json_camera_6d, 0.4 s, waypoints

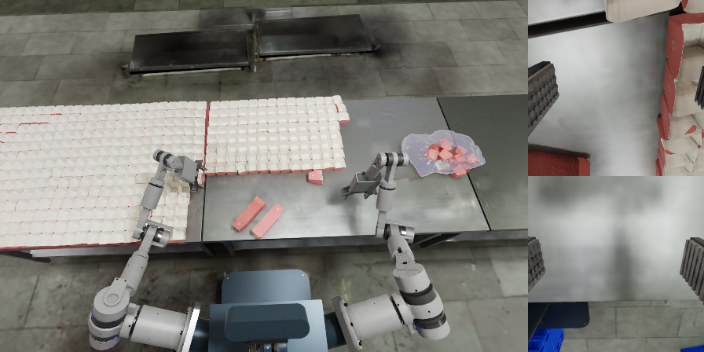R 408 95 1203, 2 47 88, 100 -4 0, 81. L -291 15 1296, 31 28 91, 9 -96 27, 81. Camera 1256, -1 -43 -90
{"right": {"position": [0.408, 0.095, 1.203], "rotation": [-0.029, -0.884, 0.467, 0.999, -0.035, -0.005], "gripper": 0.081}, "left": {"position": [-0.291, 0.015, 1.296], "rotation": [-0.946, 0.004, 0.323, 0.087, -0.960, 0.267], "gripper": 0.081}}

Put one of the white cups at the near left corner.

{"right": {"position": [0.408, 0.095, 1.203], "rotation": [-0.029, -0.883, 0.468, 0.999, -0.035, -0.005], "gripper": 0.081}, "left": {"position": [-0.284, -0.008, 1.312], "rotation": [-0.935, 0.213, 0.283, -0.123, -0.944, 0.305], "gripper": 0.081}}
